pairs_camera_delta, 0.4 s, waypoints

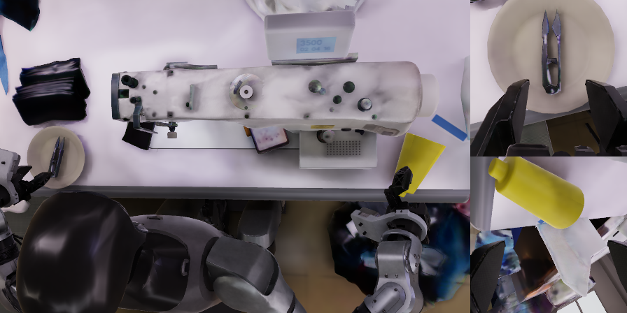R 320 61 688, 46 -54 71, -43 -83 -35, 82. L -444 35 863, 27 -39 88, 95 25 -18, 47. Camera 863, -15 0 -99

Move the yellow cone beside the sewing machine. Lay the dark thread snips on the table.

R: position x=+17 y=-2 z=+32 rotation rx=-18.4 ry=+16.7 rz=-26.2 | L: position x=-3 y=+0 z=-2 rotation rx=+0.0 ry=-0.8 rz=+0.0 grip=-1
